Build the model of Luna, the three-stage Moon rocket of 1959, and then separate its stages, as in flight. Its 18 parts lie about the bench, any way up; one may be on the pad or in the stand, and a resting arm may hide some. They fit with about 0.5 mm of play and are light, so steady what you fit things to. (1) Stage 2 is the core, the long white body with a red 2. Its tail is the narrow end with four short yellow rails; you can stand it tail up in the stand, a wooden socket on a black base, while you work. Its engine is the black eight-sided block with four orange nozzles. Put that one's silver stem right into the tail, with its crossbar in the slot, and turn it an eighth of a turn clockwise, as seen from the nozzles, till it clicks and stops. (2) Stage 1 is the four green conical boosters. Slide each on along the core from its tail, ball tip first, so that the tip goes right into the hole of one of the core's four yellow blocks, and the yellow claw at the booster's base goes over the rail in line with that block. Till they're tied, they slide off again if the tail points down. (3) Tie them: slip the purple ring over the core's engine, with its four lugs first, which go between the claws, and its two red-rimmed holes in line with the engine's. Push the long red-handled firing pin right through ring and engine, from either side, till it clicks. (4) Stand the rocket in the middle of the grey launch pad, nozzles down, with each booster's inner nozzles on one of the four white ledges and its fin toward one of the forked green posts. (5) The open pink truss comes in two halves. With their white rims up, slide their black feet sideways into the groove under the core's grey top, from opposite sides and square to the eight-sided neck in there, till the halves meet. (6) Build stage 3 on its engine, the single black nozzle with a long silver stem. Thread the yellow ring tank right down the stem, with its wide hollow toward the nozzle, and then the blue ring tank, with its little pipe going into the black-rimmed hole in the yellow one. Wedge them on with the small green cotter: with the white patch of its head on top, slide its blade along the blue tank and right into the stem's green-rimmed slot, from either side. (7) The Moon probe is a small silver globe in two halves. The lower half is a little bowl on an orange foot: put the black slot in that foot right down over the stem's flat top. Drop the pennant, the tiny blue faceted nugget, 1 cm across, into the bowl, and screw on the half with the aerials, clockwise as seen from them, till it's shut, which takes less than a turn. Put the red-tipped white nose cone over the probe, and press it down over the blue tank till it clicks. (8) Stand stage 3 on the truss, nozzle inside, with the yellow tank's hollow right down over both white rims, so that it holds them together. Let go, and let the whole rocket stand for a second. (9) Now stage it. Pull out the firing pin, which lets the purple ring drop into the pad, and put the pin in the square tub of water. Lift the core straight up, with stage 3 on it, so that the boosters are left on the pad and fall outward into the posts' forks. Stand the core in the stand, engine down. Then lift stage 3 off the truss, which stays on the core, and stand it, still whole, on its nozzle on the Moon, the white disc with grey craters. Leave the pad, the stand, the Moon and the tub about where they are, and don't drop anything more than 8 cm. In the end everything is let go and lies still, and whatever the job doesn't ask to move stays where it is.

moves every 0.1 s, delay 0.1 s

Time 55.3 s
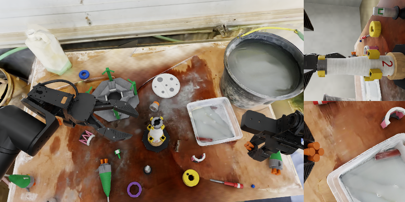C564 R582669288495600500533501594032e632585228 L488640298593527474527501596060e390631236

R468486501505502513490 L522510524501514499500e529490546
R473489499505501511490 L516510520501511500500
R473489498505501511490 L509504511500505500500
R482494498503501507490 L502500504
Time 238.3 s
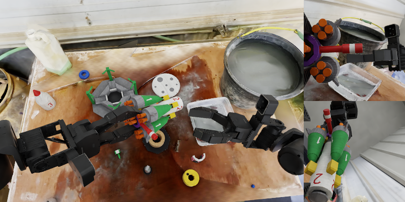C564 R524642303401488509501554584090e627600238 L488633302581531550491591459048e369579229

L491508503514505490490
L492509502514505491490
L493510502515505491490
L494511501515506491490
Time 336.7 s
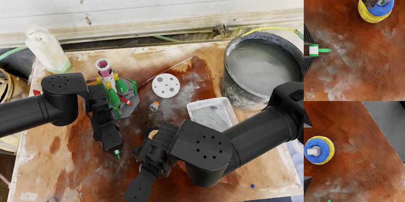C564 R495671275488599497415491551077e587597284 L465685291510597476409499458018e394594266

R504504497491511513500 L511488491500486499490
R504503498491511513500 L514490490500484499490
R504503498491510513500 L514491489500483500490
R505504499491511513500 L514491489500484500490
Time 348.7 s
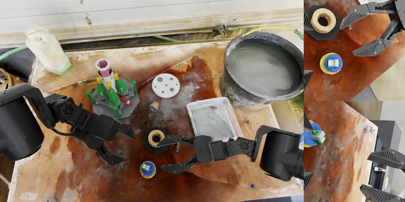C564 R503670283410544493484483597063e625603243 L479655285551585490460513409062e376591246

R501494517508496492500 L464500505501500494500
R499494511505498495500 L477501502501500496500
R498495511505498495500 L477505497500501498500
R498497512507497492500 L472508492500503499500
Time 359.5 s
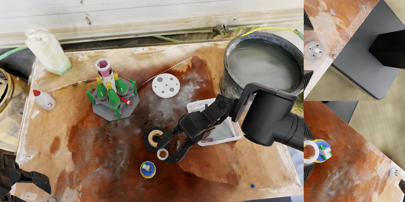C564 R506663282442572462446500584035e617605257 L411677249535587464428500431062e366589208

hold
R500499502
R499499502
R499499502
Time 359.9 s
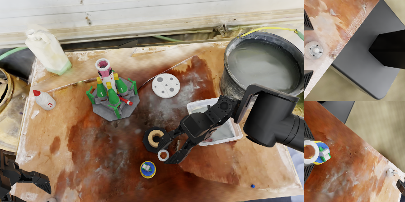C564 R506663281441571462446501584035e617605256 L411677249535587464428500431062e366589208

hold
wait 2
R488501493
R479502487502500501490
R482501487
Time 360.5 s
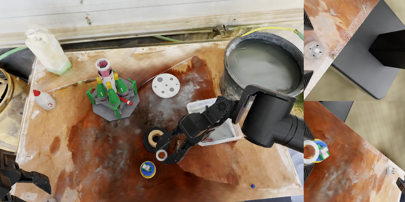C564 R503663280440571463447500585035e617605257 L411677249535587464428500431062e366589208

R486502489
R486503491
R486502489501499501490
R489501492
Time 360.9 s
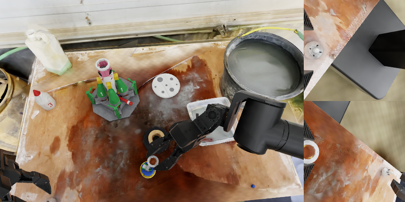C564 R497663276440571463447498585035e614608258 L411677249535587464428500431062e366589208

R493501494
R494501495
R494502495
R495501496
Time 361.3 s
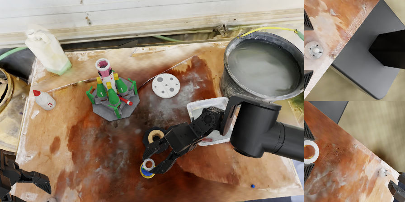C564 R494664274439571464446497584035e613609259 L411677249535587464428500431062e366589208

R498502498
R500504499
R500506499
R500508500
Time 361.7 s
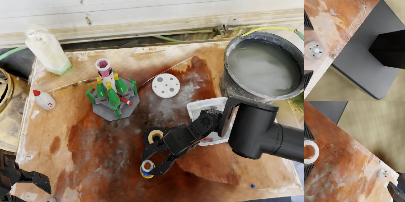C564 R494664273439571463446497584035e613609259 L411677249535587464428500431062e366589208

R500506500
R500503499
hold
hold
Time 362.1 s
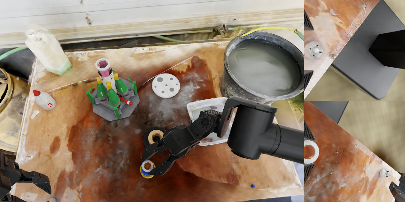C564 R494666273439571463446497584035e613610259 L411677249535587464428500431062e366589208

hold
R500502499
R500504499
R500506499
R500508500
R500508500
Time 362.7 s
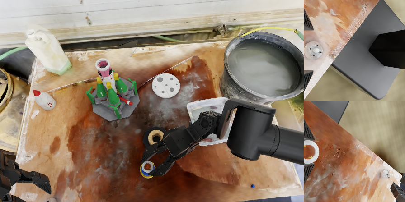C564 R494668273439571464446497584035e613610259 L411677249535587464428500431062e366589208

R500505500
hold
hold
hold
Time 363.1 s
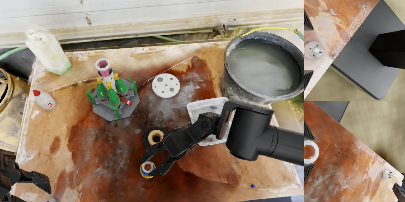C564 R494669273439571463446497584035e612611259 L411677249535587464428500431062e366589208

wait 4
R500501500501500500518 L500505498500493500500
R500501500501500500518 L501511496500486500500
R500500499500500500515 L501516493499487501500
R500500500500500500507 L503517493499491500500
R503492501 L504517494499496500500
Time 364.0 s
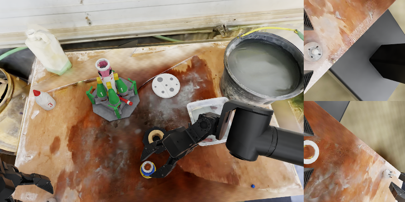C564 R494669273439571464446497584050e612611258 L412682248540587470439501421062e366588204

R506487503 L501516494
R507485505 L502514496
R504491504 L501508498
R503493503 L500504499
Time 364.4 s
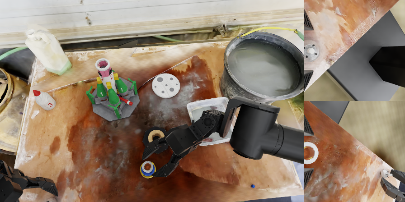C564 R495665274439571464446497584051e614609258 L413688246540587470440500420062e366589205

R504493502 L499502500
R504492503 L499502500
R504493503
R503493503 L500502500
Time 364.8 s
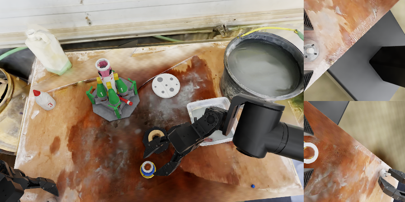C564 R496663274439571464446497584051e615608258 L414688246540587470441500420062e366589206

R503493503
R503493502
R503496502 L499501500500499500460
R501499501 L499501500500499500460
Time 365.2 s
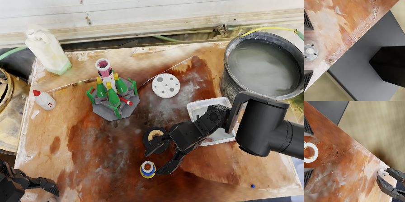C564 R497661275439571464446497584051e615607258 L414689246540587470441500420058e366589206

R501500501 L499501499500500500460
L499500500500500500465
L499500500500500500466
L499500500500500500466
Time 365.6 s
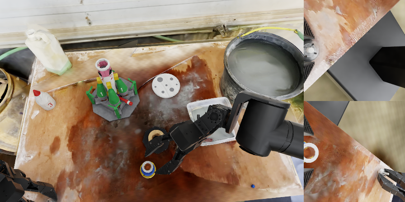C564 R497660275439571464446497584051e615606258 L414689246541586470441500419036e366589206

L500500500500500500466
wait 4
R508500502503492499486 L501487501
R517501504506485497486 L502475502
R521502506507485497489 L513471511501497498490
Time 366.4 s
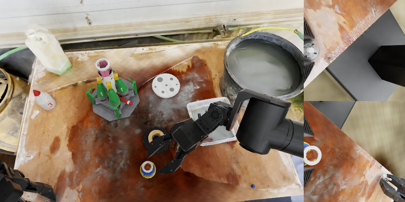C564 R500660275443573461439495579046e615606258 L413686245540586469441499419036e366589205

R521503503506487498500 L522474516501494496490
R519504502505490498500 L520478515501495496490
R520505500504491498500 L520481515501495497490
R522505499504490499500 L525481518501494497490
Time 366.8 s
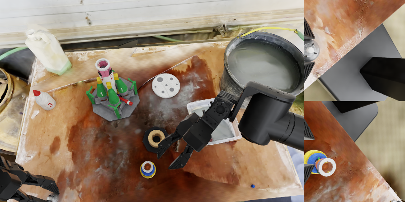C564 R509661276453578458425491566038e616604258 L421677251546584473447502415036e366588203

R525506499505490498500 L528480519501494496490
R516504500503494499500 L519486513501496497490
R516504499503493499500 L519487513501496497490
R523506497504490498500 L525483517500493496490
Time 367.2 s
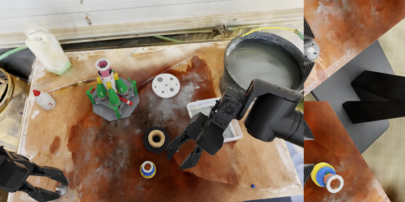C564 R517663276460581457417488555038e618603257 L429671257552583477455504411036e366588204

R527507497505490498500 L529480519500493496490
R517505499503494499500 L519487512500496498490
R518505497503494499500 L520487512500496498490
R524507495505491499500 L525483516499493498490
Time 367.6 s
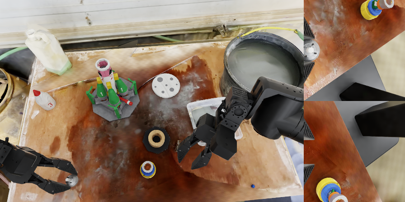C564 R526665276467584458411486543038e619601255 L438665263557580481464504407036e366588206

R529509495505490498500 L529479518499493497490
R519506496502494499500 L519485512500496498490
R518506496503494499500 L519485511500495499490
R524507494505491499500 L525481514498491499490
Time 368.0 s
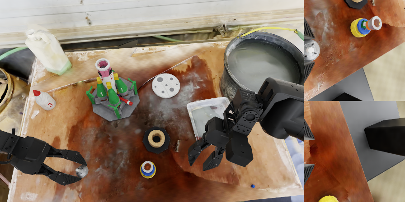C564 R535667275473587460406485531038e622599252 L446659269560578485473502404036e366588210

R528508493505490499500 L529478516498491499490
R519506496503494499500 L519485510500495499490
R520506495503493499500 L519483509499494500490
R526508493505490499500 L524479511496490501490
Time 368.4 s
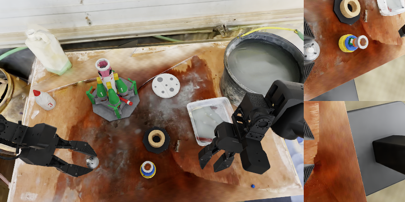C564 R544669273478590463403484518038e624597249 L455653274563577490485499401036e366588215

R529509493506490498500 L526477512498491502490
R530509492507489498500 L521478510498490504490
R532509491507488499500 L518477508497488505490
R524506492505491499500 L514481506498491504490
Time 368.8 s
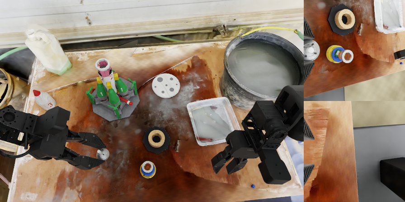C564 R556673271486594470401485500038e626593245 L464645279561579495503491400036e367586222

R525507492506490498500 L508484503499491506490
R529509490508487499500 L504486502498487508490
R522506492505491499500 L503488502500492506490
R522505492506490498500 L498493502501491506490
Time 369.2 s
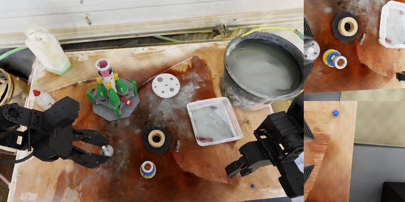C564 R568676268492597477402488483038e629589239 L466640279554584500520488403036e369583230

R526508489509486499500 L495496499500486508490
R530508487510485498500 L493503499502484507490
R528507487510485498500 L492509500504483505490
R523505487510484498500 L493522495505482503490
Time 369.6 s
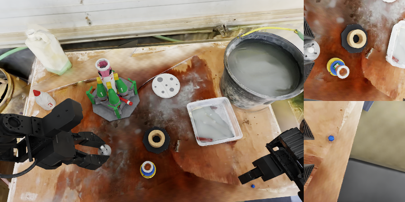C564 R579680265497599490407493463038e631582232 L464641279544589512541492409036e369581232

R519504488509485497500 L498527493505484501490
R509502490505491499500 L500521490501491500490
R501500494502497500500 L502517491501495500490
L503516495502495499490
